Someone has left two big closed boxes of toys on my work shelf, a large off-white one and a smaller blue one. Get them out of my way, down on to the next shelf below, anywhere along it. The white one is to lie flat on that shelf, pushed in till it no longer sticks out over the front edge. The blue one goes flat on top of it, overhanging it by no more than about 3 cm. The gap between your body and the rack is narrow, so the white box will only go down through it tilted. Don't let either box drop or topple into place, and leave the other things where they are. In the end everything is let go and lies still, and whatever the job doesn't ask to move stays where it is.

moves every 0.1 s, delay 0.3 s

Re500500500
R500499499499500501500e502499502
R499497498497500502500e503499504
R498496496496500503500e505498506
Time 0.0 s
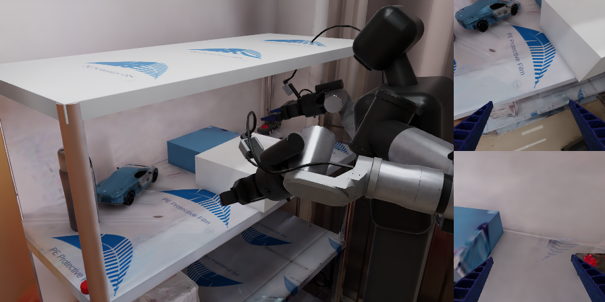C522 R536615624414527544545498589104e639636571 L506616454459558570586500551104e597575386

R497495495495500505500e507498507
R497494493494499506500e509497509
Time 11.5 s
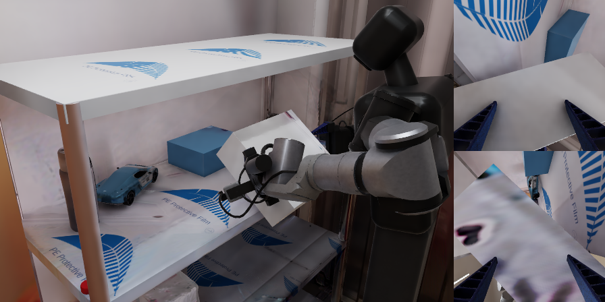C522 R569624547406503467504600497093e692593594 L520624491478545587462414535092e577571386

R526524480510503515500 L536525492516506512500
R524529481510502515500 L535531493515505512500
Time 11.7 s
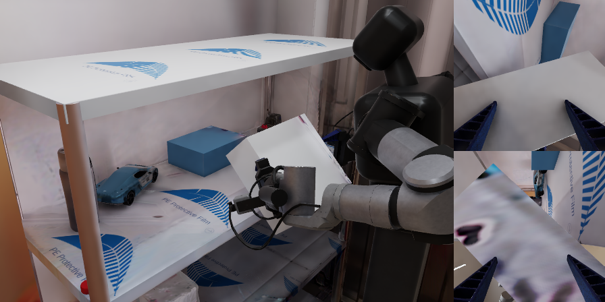C522 R575628543405496468494600506093e696598588 L526629488477534591471408527092e590584386

R522532481510501515500 L532534493515503512500
R517536482510500514500 L529538493514501511500
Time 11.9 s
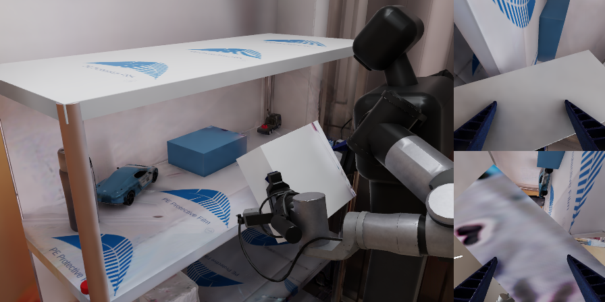C522 R581634540405489470483597515093e698603582 L531634484476522594481403518092e600596391

R514538481509500513500 L525540493513501510500
R508540480507499510500 L520543492510501508500
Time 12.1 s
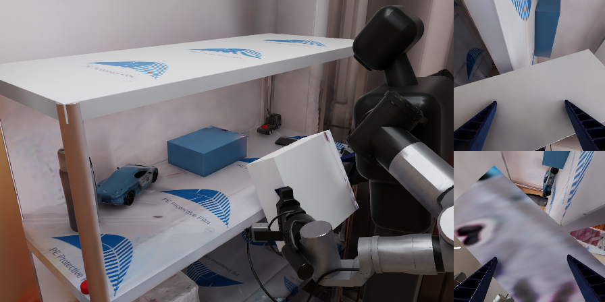C522 R586642537406482470474594523093e698609577 L536642482474511596491401509092e607606397

R504541478505498507500 L515545491507500505500
R498541476503497504500 L509545490504500502500
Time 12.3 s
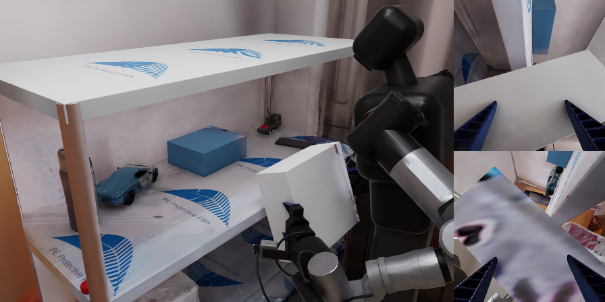C522 R589650534408475469466589530093e696616572 L540650479472500596500400500092e610614403

R494541474501496502500 L505546490502500499500
R488540475497496498500 L500545492499500496500
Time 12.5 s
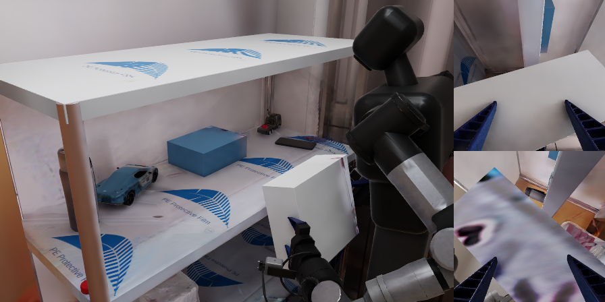C522 R591659531409473468462586534093e691623567 L541660475471495595505400496092e608620407

R484540476495496495500 L497546493496500493500
R479539480491497493500 L493544498492502490500
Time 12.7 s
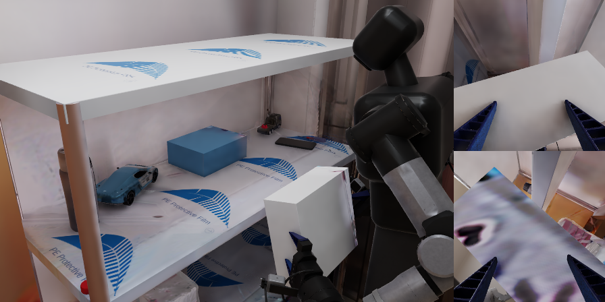C522 R590669527410473466462586534093e685629564 L540669472468494595505400496092e603625410

R475537484488498491500 L489543504490504487500
R473531491486500489500 L488538511489506485500
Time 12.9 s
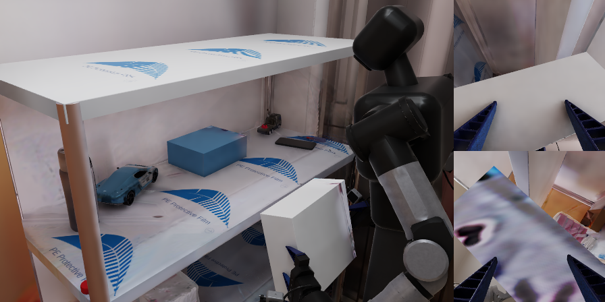C522 R587678524409476466465589531093e678634560 L538679469465499594500400499092e598628412

R473526495486501489500 L489532516489506485500
R474522499486503489500 L490527520489507486500
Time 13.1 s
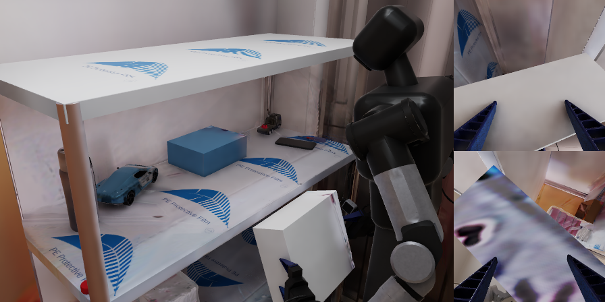C522 R583687523407481468473593523093e671638557 L533688467466509593491401507092e592629412

R474519501486503489500 L490523522490507486500
R476516505486504489500 L492521525490507486500
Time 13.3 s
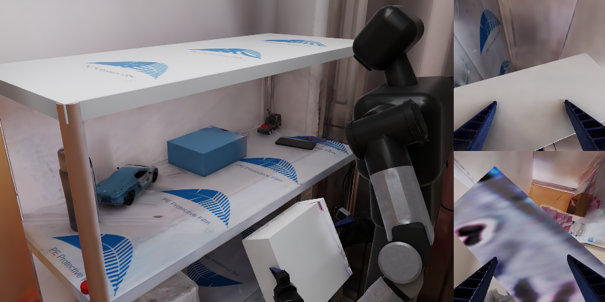C522 R578694524405488472483598514093e665640554 L529695468469522592480403516092e587629412

R476515508487505489500 L492520527490506486500
R477514510488506490500 L493519530491505486500
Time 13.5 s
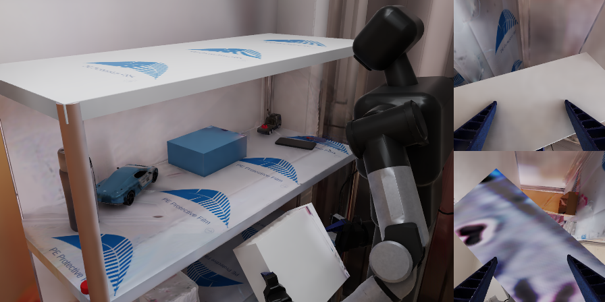C522 R574700526403495476494600505093e662641553 L525701471474533591470408525092e583629411

R477514512488506490500 L493520531491505486500
R479516514489506489500 L495521533491504486500
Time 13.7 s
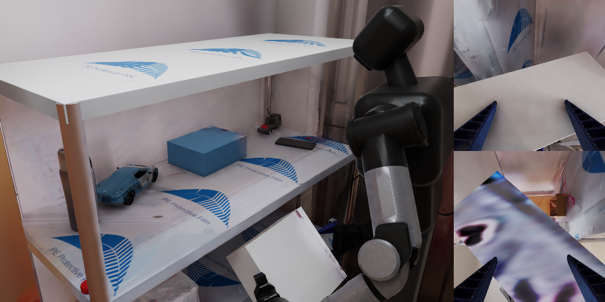C522 R571706529402504481505600496093e661641553 L521706474480544587461414534092e577628411

R481517515489507489500 L497523534490503487500
R484520519491508488500 L502526537489502488500
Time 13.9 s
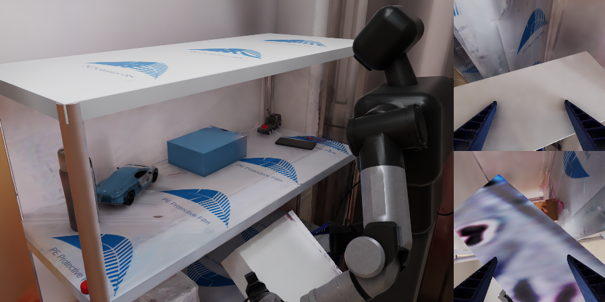C522 R568711534402512486514598487093e660641553 L518711478485553584453422541092e571628412

R486521521491508488500 L503528539489501489500
R488522524493508488500 L507529542489500490500
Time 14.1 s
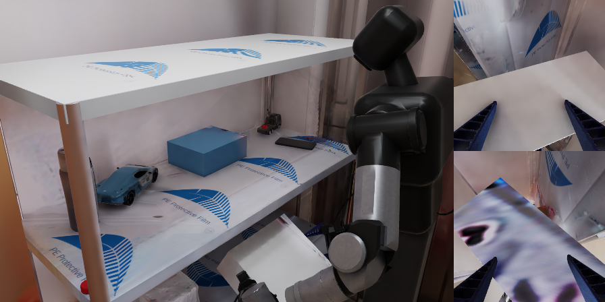C522 R566717539403522491523595478093e660641554 L516717483491561579446431547092e565628415

R490524525494509488500 L508530544488499491500
R492523525495508489500 L511527544489499492500
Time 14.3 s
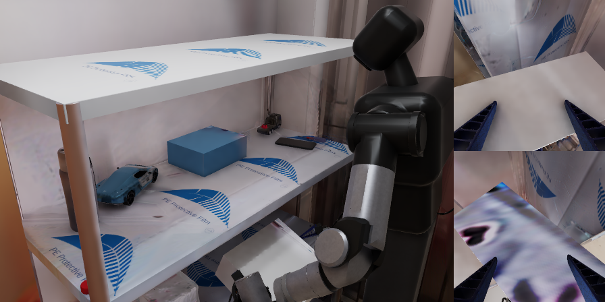C522 R565723544405532496532590471093e659641555 L515723489495569572440440553092e559629420

R493521523495507489500 L512525542489499493500
R492516518496506491500 L512521537490500495500
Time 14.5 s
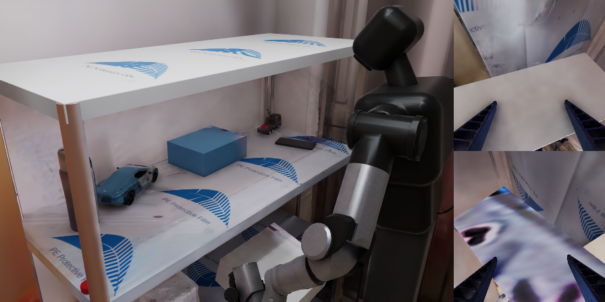C522 R565730551410543502539585464093e658641556 L514730496498576565435450557092e554630427

R492511515497505493500 L511515534492500496500
R491507509497503496500 L510511528495500497500
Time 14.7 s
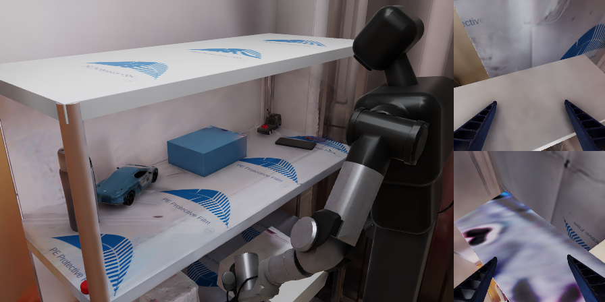C522 R566737558415552506545579459093e657641557 L515737502500582557431459560092e551631434

R490504504497501498500 L509508523497501497500
R489503496 L509507516
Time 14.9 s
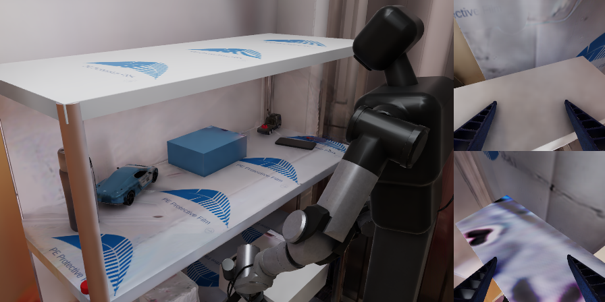C522 R566741562419558509549575455093e655641558 L516741507501586550430465562092e548632441

R489502492 L509506511
R489501489 L509506509
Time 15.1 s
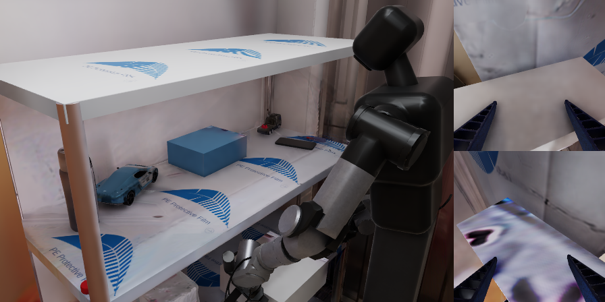C522 R567743565421561509551572453093e653641559 L517743510502588548429468563092e547632446

R488501489 L509506510
R489499489 L510503510
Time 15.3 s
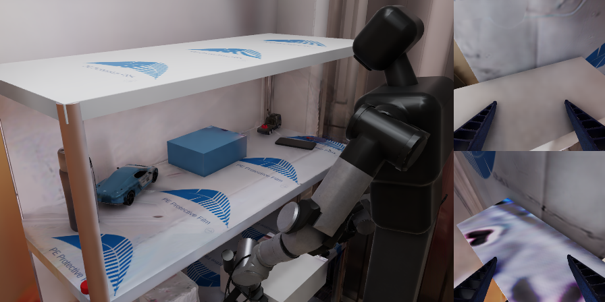C522 R567745566422562509551572453093e651641559 L517745510502588547430468564092e547633449

R489497488 L511500510
R489496488 L511499509
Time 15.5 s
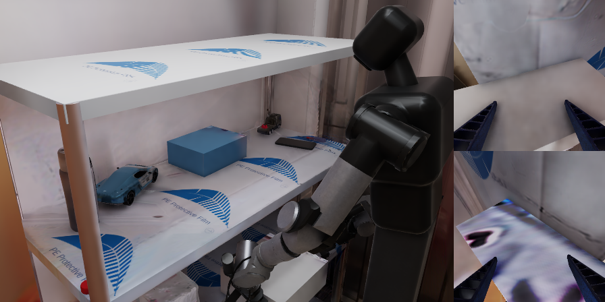C522 R567746566421561510550572453093e648641558 L516746510502588547430468563092e548633452

R490496488 L511499509
R490495488 L510499509
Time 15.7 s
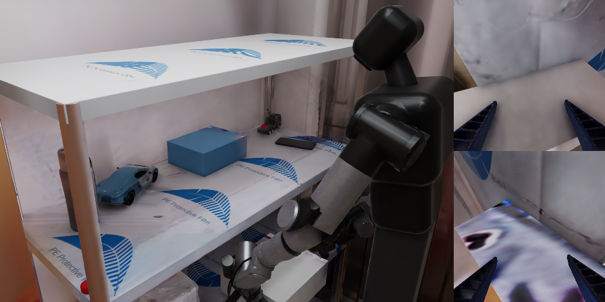C522 R567746566421561510550572453093e646641558 L516746510502588547429468563092e548633453

R490495488 L510499509
R490495488 L510499509
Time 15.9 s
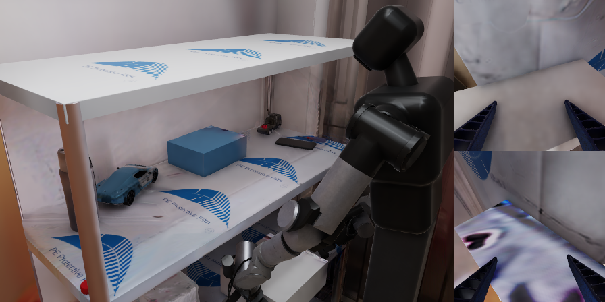C522 R567746566421561510550572453093e646641558 L516746510502588547429468563092e548633453

R490495488 L510499509
R490495488 L510499509
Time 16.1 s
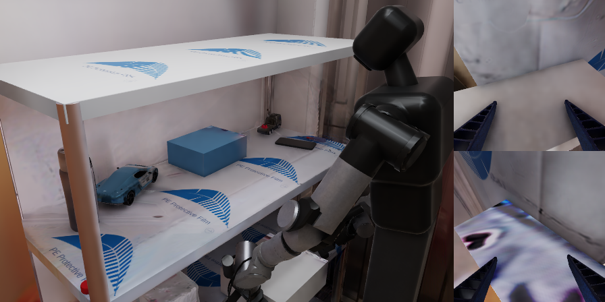C522 R567746566421561510550572453093e646641558 L516746510502588547429468563092e548633453

R490495488 L510499509
R490495488 L510499508
R490495488 L510499508
R490495488 L510499509
R495496494499499501500 L505499503
R501497500 L499499498501501499500
R506497507500499501462 L494499492500500499462
R512498513501500501462 L489498487500499500462
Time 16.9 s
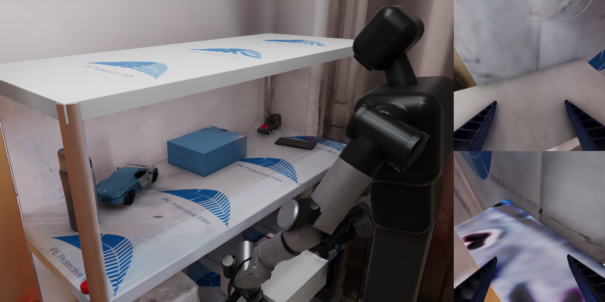C522 R567746566422561510551572453093e647641558 L517746510502588548429468563092e548633453

R515484508502499505475 L497487482502499496475
R517471499502498508494 L508477479505501491493
